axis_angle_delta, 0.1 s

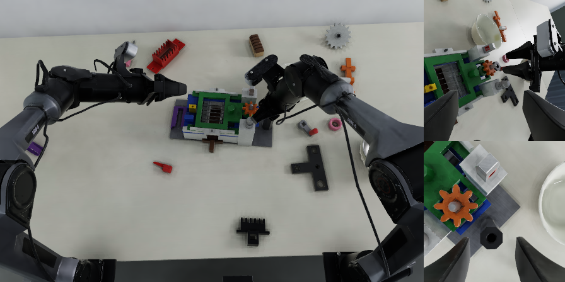R 379 -143 121, 26 11 -96, 61 -79 7, 42. L 374 89 217, 24 -85 -48, -42 -53 74, 60. Camera -17 -1 830, 40 1 -92, -2 -100 -2

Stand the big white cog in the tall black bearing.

right position: 0.2 -0.4 1.1; rotation: 0.06 -0.62 -0.78 1.1; gripper: 4.2
left position: 0.0 0.0 0.0; rotation: 0.11 -0.94 0.32 0.1; gripper: 6.0
